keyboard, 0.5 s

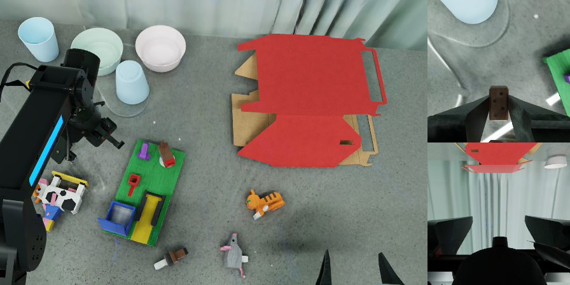R 271 619 82, 3 15 99, -100 1 3, 83. L -183 795 369, 5 99 14, 77 5 -63, 23. Camera 853, 8 91 40, 100 -8 0

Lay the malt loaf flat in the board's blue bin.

L> d22 r8 s41 k4 e36 j3 x12
